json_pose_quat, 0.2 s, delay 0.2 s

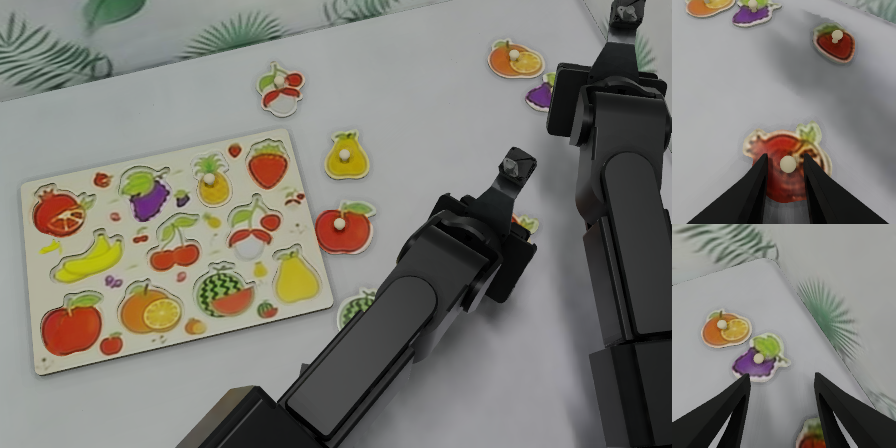R 556 -361 67, 68 -36 -64, -45 -89 2, 50. L 454 -221 14, 44 -61 -66, -80 -59 1, 27. Camera 118 59 759, 46 -14 -88, -29 -96 0
{"right": {"position": [0.556, -0.361, 0.067], "rotation": [0.107, 0.883, -0.206, 0.408], "gripper": 0.050}, "left": {"position": [0.454, -0.221, 0.014], "rotation": [0.190, 0.814, -0.409, 0.365], "gripper": 0.027}}

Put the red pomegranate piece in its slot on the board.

{"right": {"position": [0.557, -0.359, 0.068], "rotation": [0.108, 0.882, -0.208, 0.408], "gripper": 0.049}, "left": {"rotation": [0.189, 0.814, -0.410, 0.366], "gripper": 0.000}}
